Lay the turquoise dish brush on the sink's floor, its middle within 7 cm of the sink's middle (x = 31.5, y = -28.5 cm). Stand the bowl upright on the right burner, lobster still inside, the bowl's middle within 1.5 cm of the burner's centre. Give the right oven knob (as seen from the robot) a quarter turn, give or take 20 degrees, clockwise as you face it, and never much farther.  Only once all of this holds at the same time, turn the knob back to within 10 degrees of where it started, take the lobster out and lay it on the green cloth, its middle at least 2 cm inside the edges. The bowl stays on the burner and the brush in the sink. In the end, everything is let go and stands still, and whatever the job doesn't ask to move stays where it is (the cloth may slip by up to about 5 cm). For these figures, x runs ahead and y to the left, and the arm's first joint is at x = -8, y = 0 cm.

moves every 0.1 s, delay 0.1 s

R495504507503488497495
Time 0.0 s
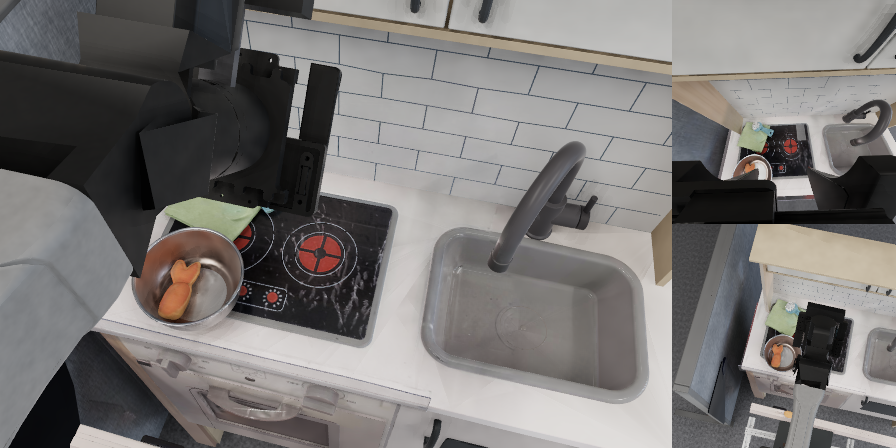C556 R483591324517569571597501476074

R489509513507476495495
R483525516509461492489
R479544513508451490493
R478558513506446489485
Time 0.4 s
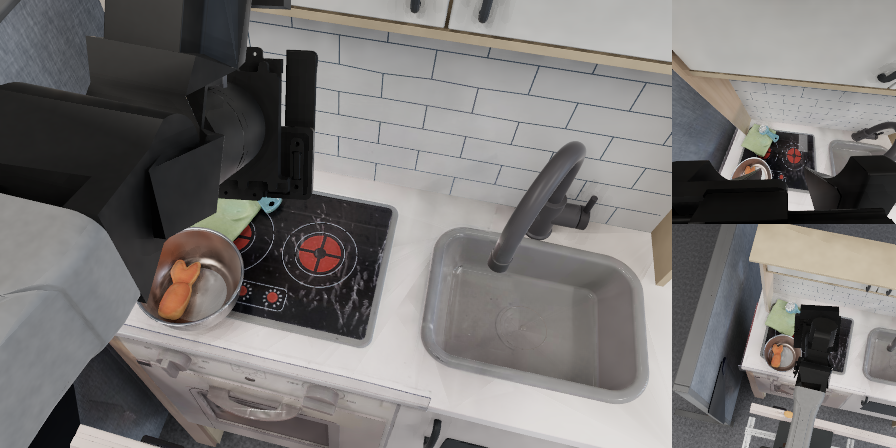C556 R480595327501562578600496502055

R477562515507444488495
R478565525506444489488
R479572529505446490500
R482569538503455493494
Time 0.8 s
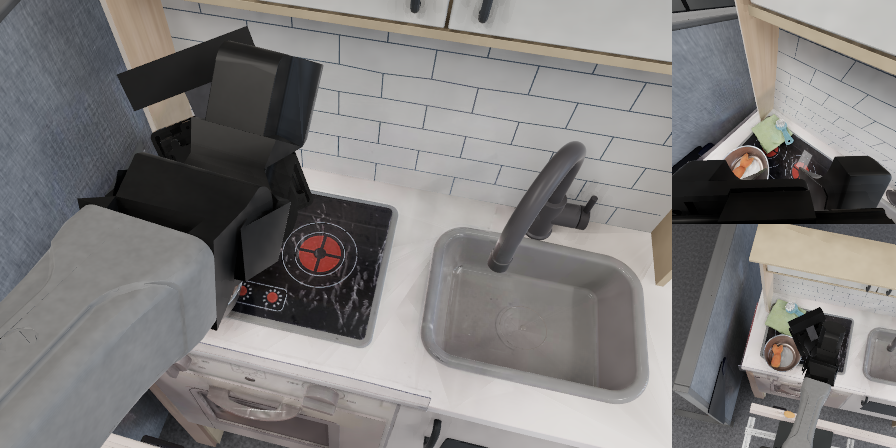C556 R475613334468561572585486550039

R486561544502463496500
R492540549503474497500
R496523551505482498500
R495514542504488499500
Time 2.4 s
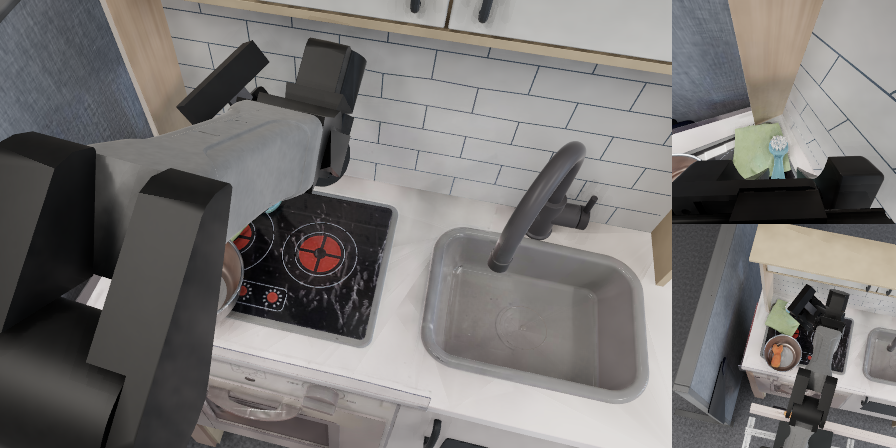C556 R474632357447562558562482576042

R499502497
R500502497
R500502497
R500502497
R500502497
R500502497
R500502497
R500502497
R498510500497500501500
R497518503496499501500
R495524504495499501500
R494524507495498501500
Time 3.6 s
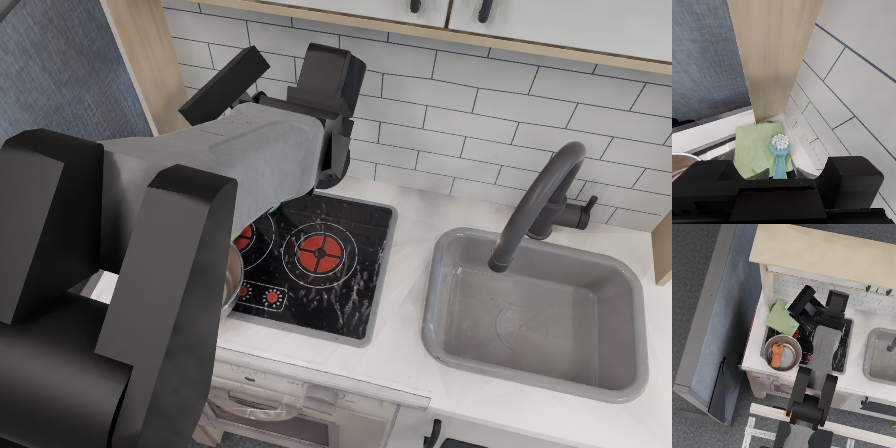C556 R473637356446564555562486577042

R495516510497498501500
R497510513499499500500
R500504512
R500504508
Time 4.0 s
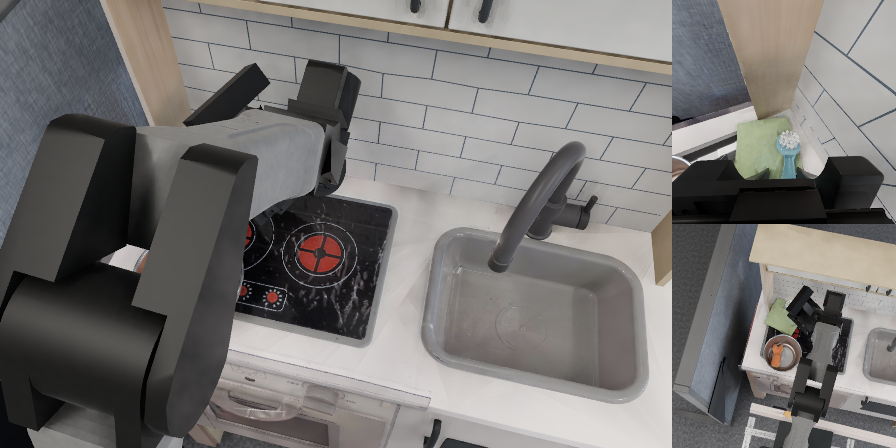C556 R472642357444564552561490579042

R500504507
R500503507
R501503507
R501503507
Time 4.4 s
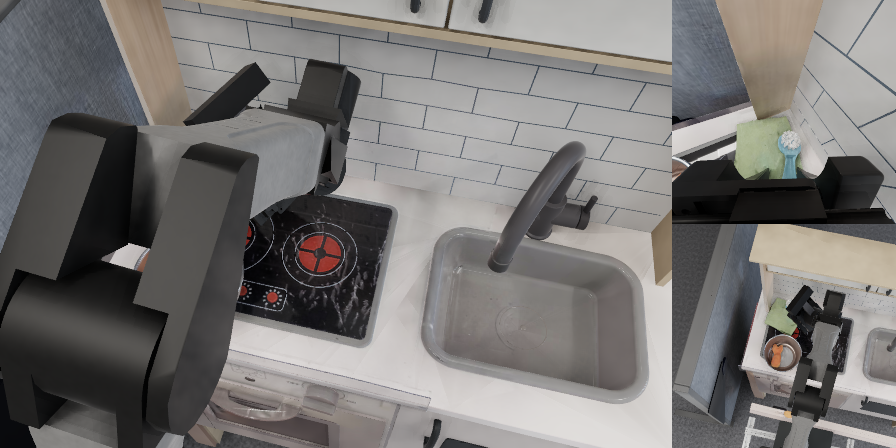C556 R472642357444564552561490579042

R500503506
R500503504
R500503502
R500503501
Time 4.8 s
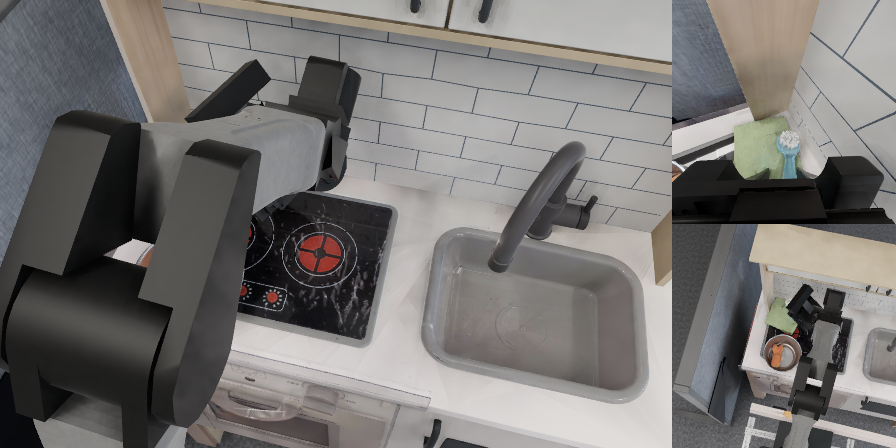C556 R472642359444564552561490579042

R500503501
R500503500
R500502500
R500502500
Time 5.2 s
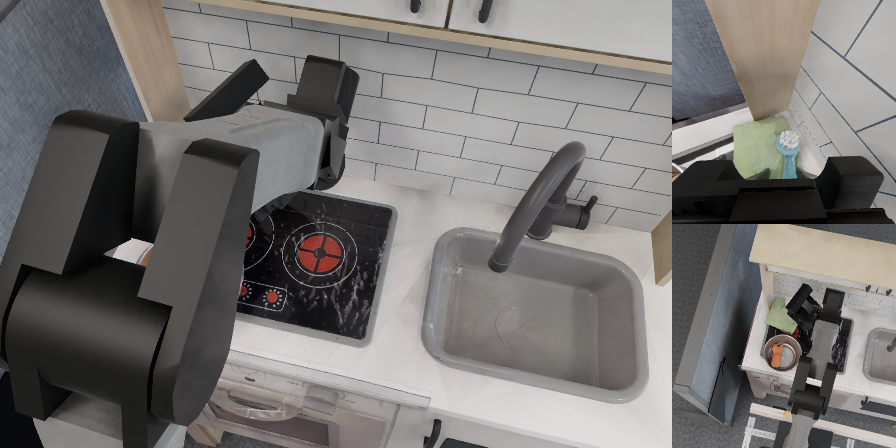C556 R472642359444565552561489579042

R500502500
R501502500
R501502500
R500502500
R500502500
R501502500
R500502500
R500502500500500500493
R500502500500500500493
R501502500500500500487
R502501500500500500487
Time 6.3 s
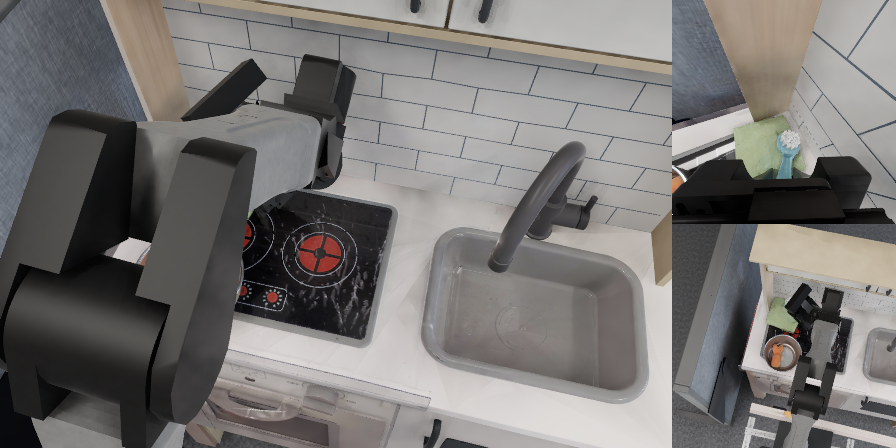C556 R471642359445565552561489579031

R501493496501500500493
R503484493503501499488
R504471485505501499493
R504459476507502498489
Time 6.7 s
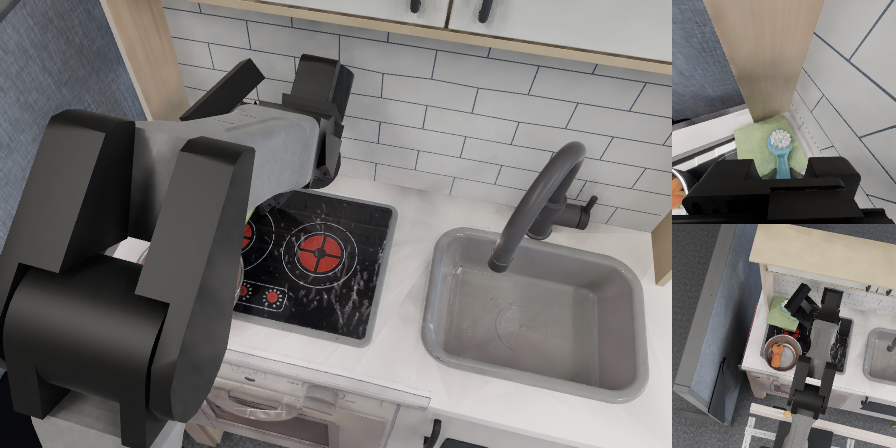C556 R471642359444565552560488579019

R505451472508503498490
R508444475511503497493
R510450486510503498493
R509463491508502499490
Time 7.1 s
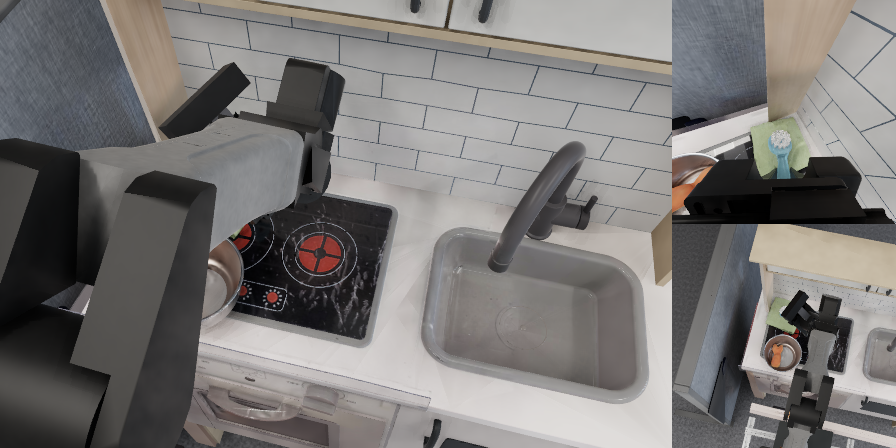C556 R469635352446564554561485578018

R510475494505502500490
R509481493504502500490
R508481493504502500490
R507481493504502500490
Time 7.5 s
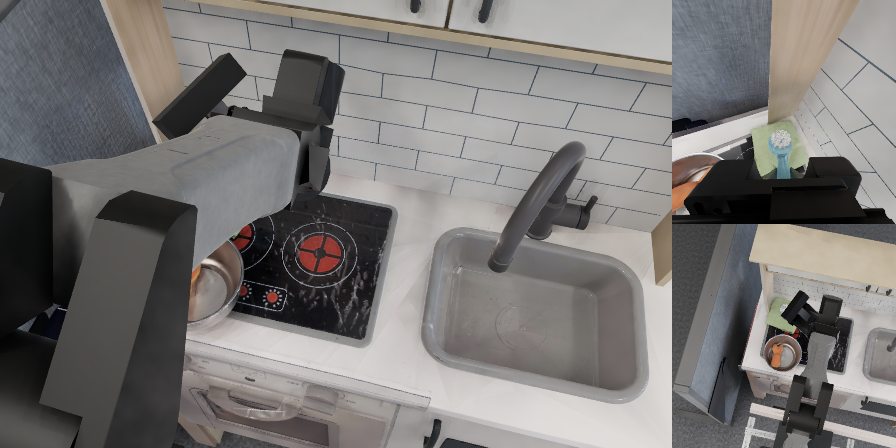C556 R470632351446563556561483577018

R506480496504501500490
R503481499504500500490
R500488499
R498495499
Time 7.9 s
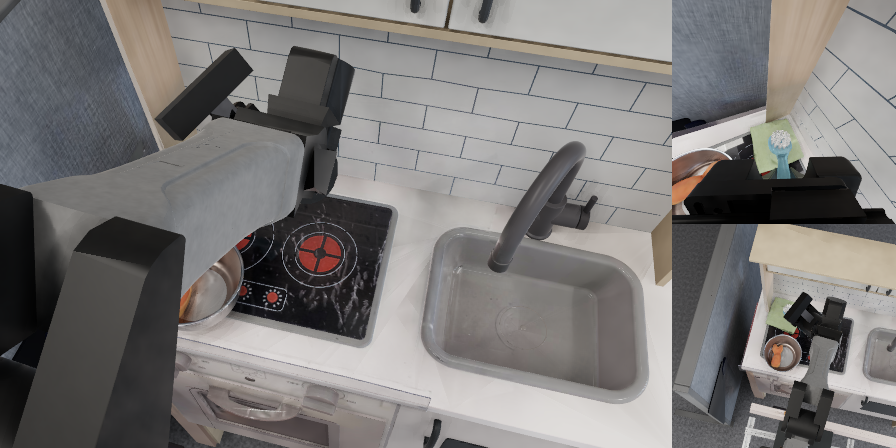C556 R472628350448562559563480575018

R498499500
R498499500
R498498501
R499498502
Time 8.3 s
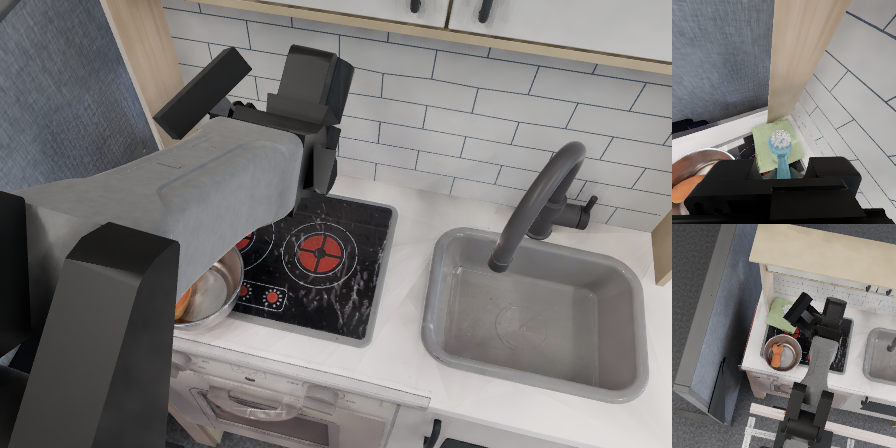C556 R472628349448562559562481576018

R500498502
R500498502
R501498502
R501499502
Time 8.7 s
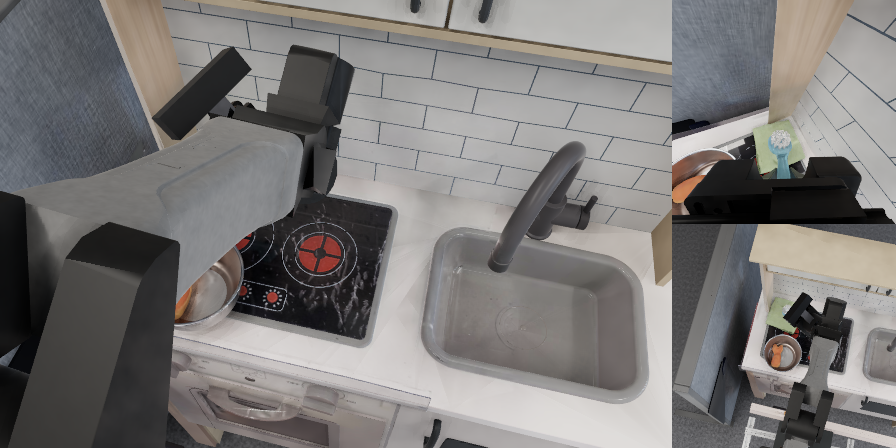C556 R471628349447561559562481576018

R501499502
R501499502
R511497493498507500490
R521496483496514500490
R536494468493526501490
R546497454490536502490
R552503448487546503490
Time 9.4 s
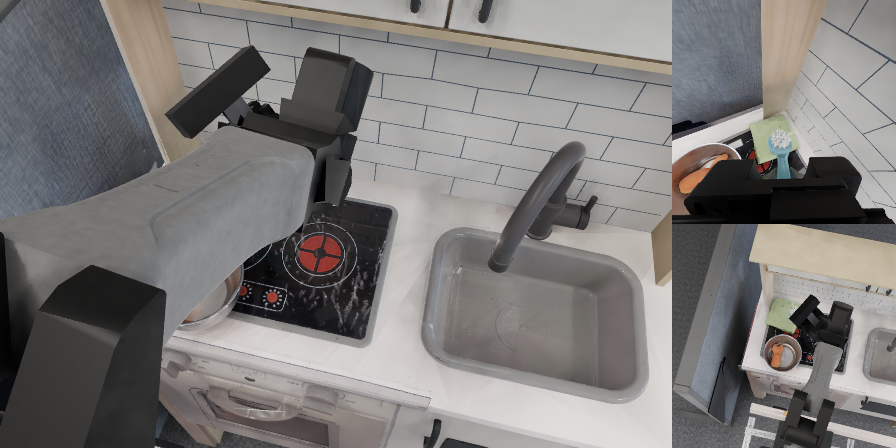C556 R478624345454562564571482568018

R556507449485552503490
R555510452485557503490
R555510453485560502490
R555512452485561502490
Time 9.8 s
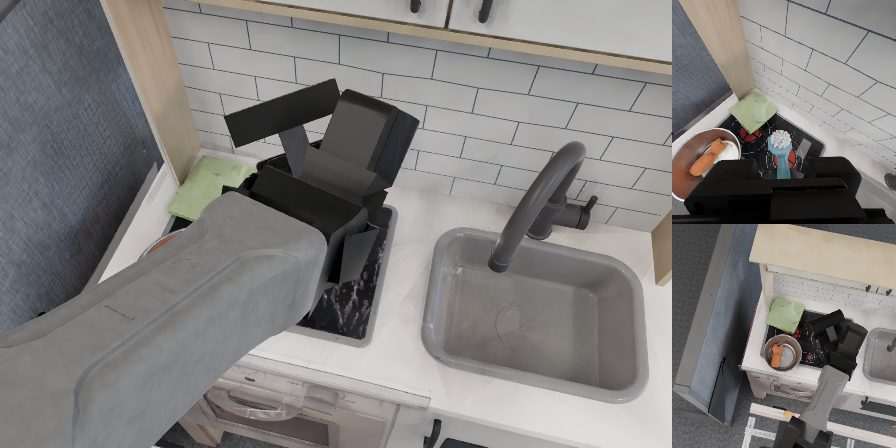C556 R495623328489570570597491524018

R557512451485561502490
R562514447485559503490
R565516443485558504490
R573515448487550503490
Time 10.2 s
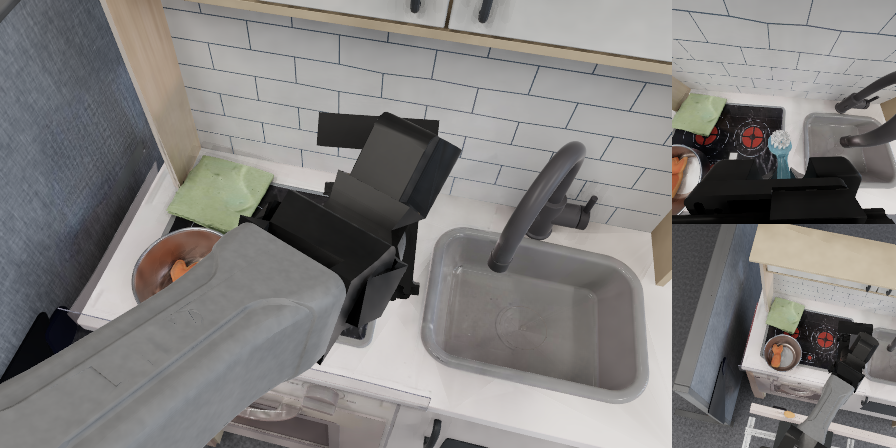C556 R511623316520577561597493478018

R580515455489543502490
R585521464491534501490
R585526468492527501490
R577535489494520501490
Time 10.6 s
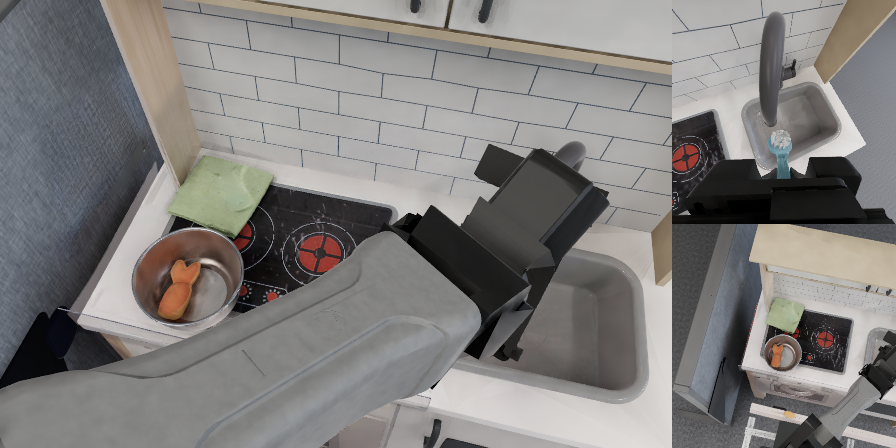C556 R537626303540582542580491440018

R572541508495516500490
R557547529497510499490
R546549544500506497490
R530550542501505496490
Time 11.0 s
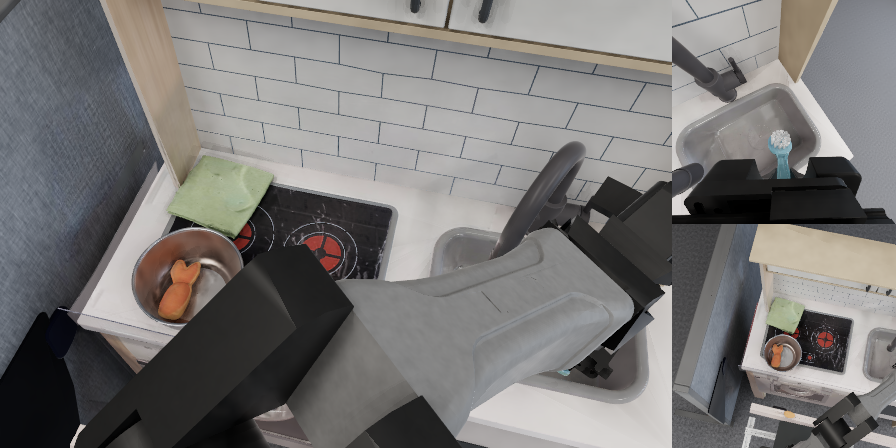C556 R558638304542585531572490431018

R518550539501504496490
R508545528501503496490
R506540519501504496490
R505532510500504496490
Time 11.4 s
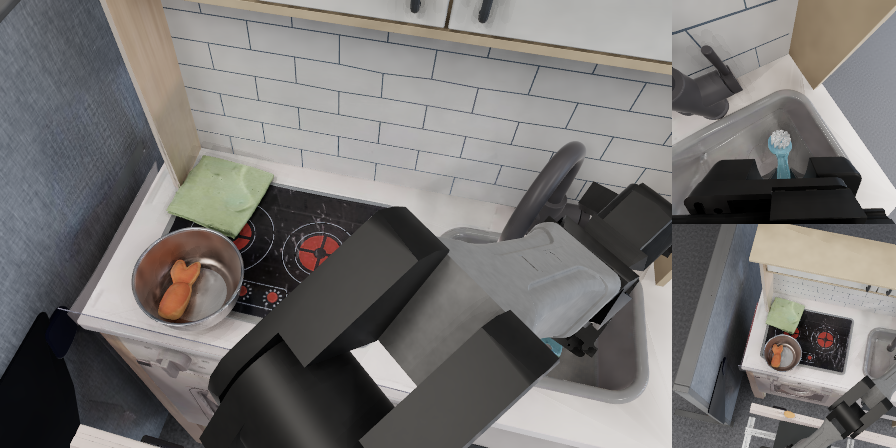C556 R562652314541586531572491431018

R503530505499504497490
R500526502498504499490
R498525501498504500490
R497522500498504500490
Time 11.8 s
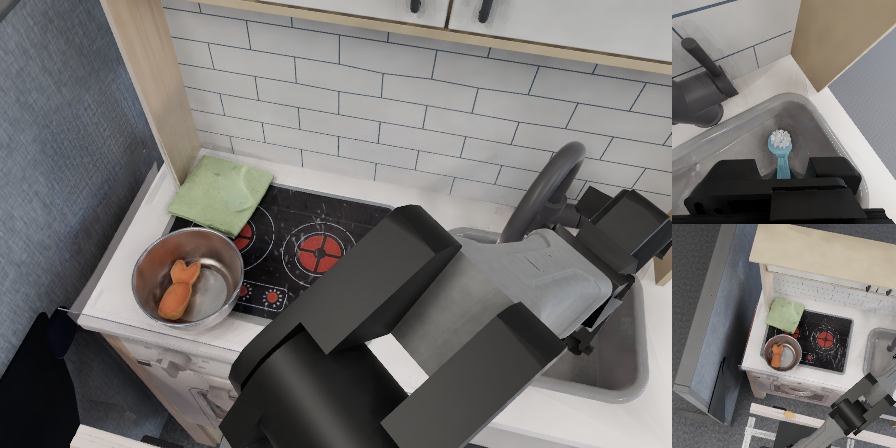C556 R563655315543584532572490431018

R497520501498503499490
R498519501498503499490
R497519500498503499490
R496518499498503500490
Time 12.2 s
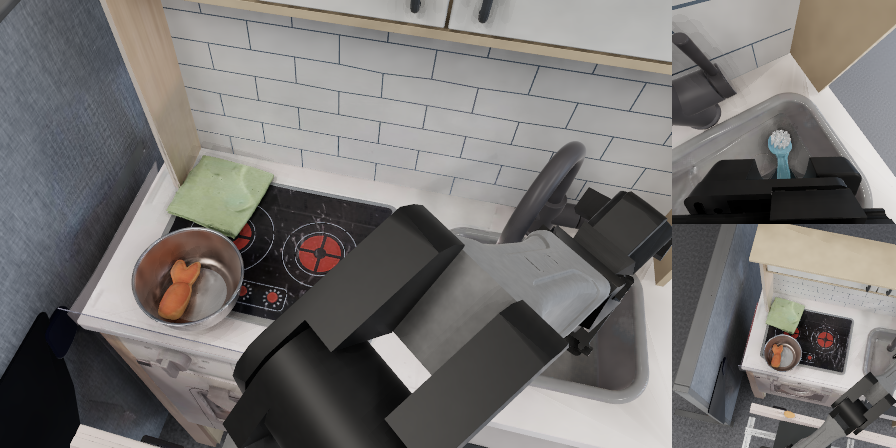C556 R564656316544584532571490430018

R495514498498502501490
R496509497
R496507497
R496505497
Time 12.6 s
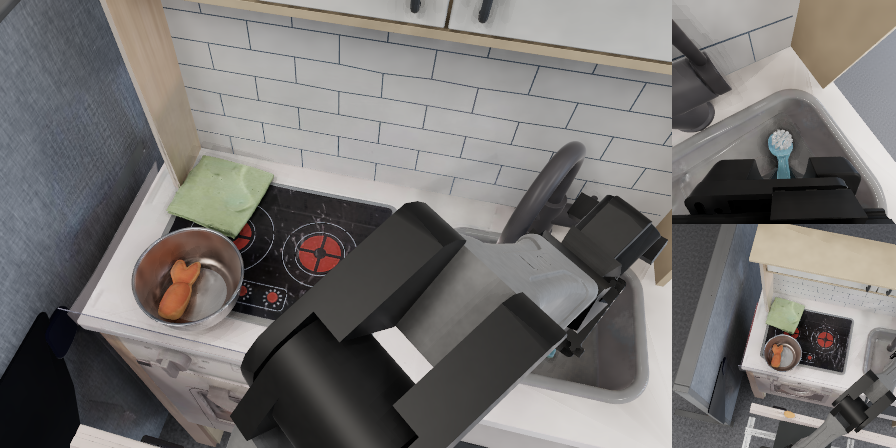C556 R564659316545584530569488429017

R496504497
R496503497
R497503497
R497502498
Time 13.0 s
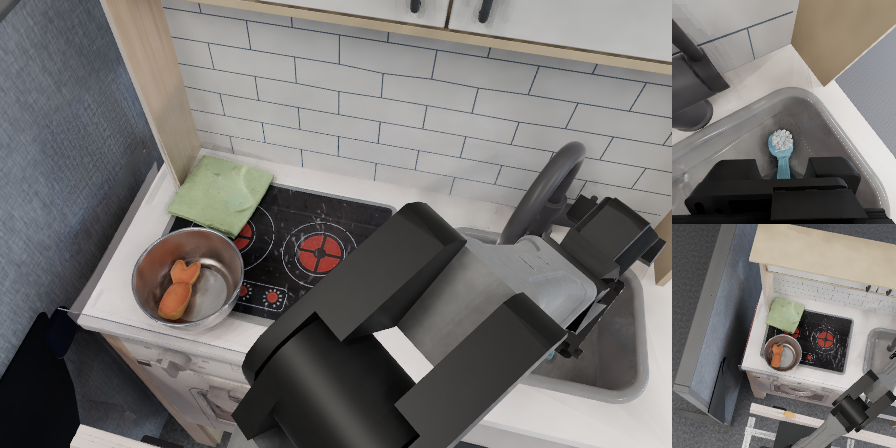C556 R563660316545584530569488429017

R497501498
R497501498
R498501498
R498501498
R498501498
R498501498
R498501498
R498501499
hold
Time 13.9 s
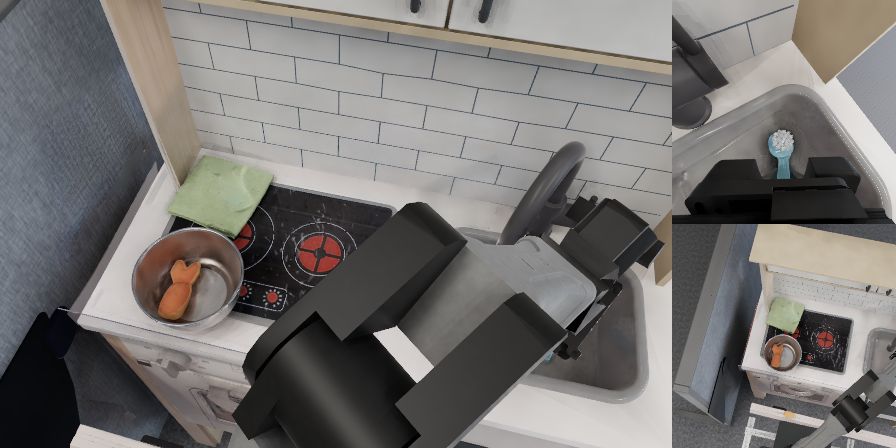C556 R563660316544585529569488429017

hold
hold
R501499501501500499524
R501500501501500499524
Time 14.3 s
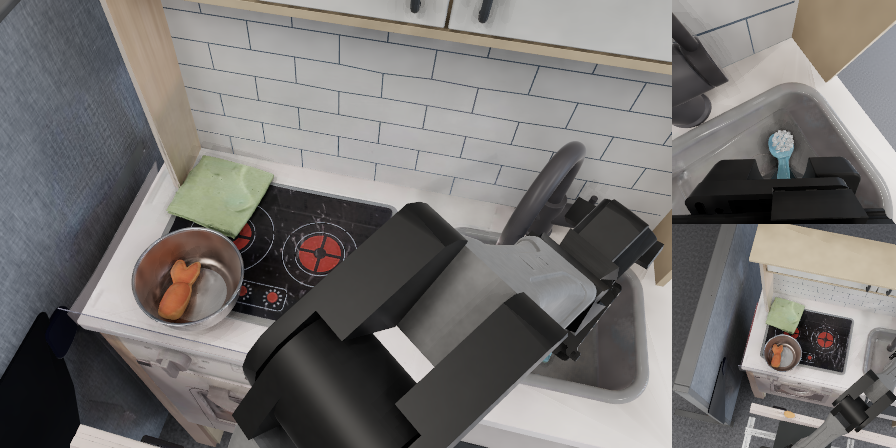C556 R563660315544585529569489429020

R501499501501500499519
R497501505
R496501506502498501500
R497501505
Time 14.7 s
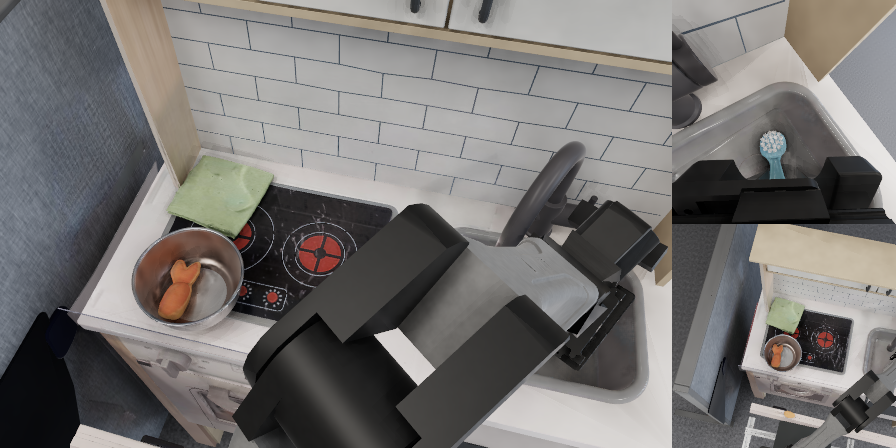C556 R564660314546585527568486428039

R497501505
R497501505
R497501505
R497500505
R498500505
R498501505
R498500505
R498500505
R498500505
R498500505
R496488502503499499500
R495475499504499498500
R489458488504499498500
R485440479503499498500
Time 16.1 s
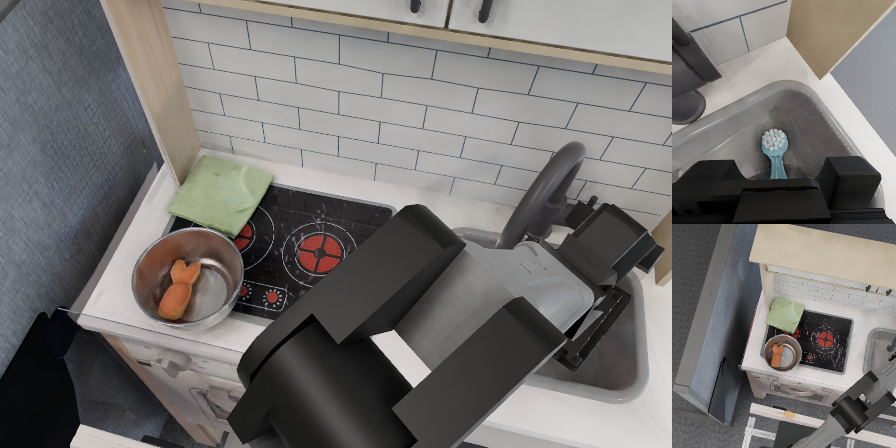C556 R562660313545585529569488428039

R480423463501500499500
R478414448498501500500
R463420454498500502500
R449432463498499505500
